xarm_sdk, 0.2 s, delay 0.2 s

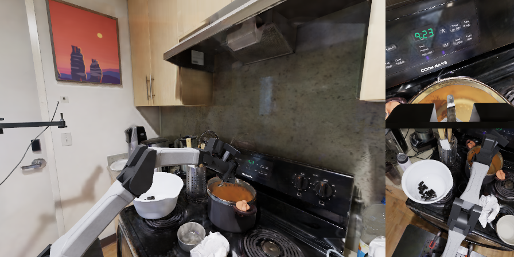R 661 -104 177, 81 -31 -50, -44 -88 -17, 10. Camera 29 -444 530, 72 68 -14, 68 -73 -1
arm.set_servo_cartesian([661.2, -104.2, 177.4, -161.6, -58.1, -42.2])
arm.set_gripper_position(111)

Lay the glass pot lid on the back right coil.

arm.set_servo_cartesian([657.2, -100.7, 220.4, -157.6, -58.5, -46.0])
arm.set_gripper_position(0)
